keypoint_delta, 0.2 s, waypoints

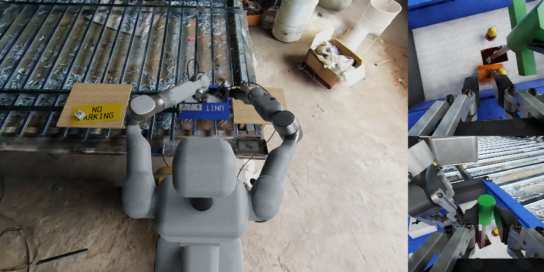R 50 1020 927, -88 31 36, 39 4 92, 22. L 7 1090 902, 2 94 34, 99 2 -12, 15. Camera 1206, 2 86 51, 100 -3 0

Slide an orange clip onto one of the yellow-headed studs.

R500500500509500520491499479 L510501498489499500519501496
